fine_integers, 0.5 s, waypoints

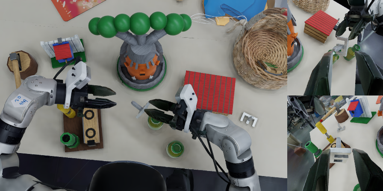R 256 -18 150, 27 94 -19, 77 -33 -54, 27. L 264 73 189, 6 -95 -32, -88 -20 43, 27. Camera 96 -14 917, 24 2 -97, 7 -100 0
25574,-1837,14954,-17382,-6361,-9054,2719,26401,7303,18938,17156,-9769,7777,2704

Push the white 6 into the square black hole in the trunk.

29829,-189,10936,-23858,-3290,-14127,1482,31309,12167,19551,19499,-12185,11878,2776
